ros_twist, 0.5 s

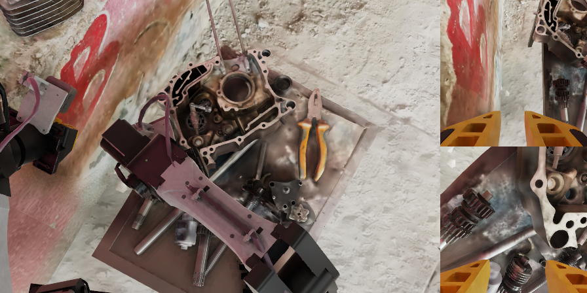R 265 68 116, 26 -11 -96, 45 -87 22, 43. L 284 255 261, 54 -23 -81, -36 -93 2, 17. Camera 43 -28 1083, 28 3 -96, 11 -99 0

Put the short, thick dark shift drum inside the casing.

right_twist: {linear: {x: -0.110, y: 0.009, z: -0.049}, angular: {x: -0.02, y: 0.03, z: -0.40}}
right_gripper: {position: 0.054}
left_twist: {linear: {x: -0.018, y: 0.068, z: 0.056}, angular: {x: 0.02, y: 0.06, z: 0.33}}
left_gripper: {position: 0.018}
